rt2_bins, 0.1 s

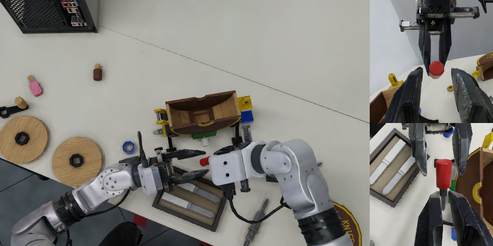R 295 -33 167, -4 62 -79, 78 51 36, 7. L 273 -4 166, 49 -84 23, -76 -54 -37, 29. Camera 105 -38 942, 28 11 -95, 37 -93 0

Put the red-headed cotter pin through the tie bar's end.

0 128 128 128 128 128 128 255 128 128 128 128 128 128 164
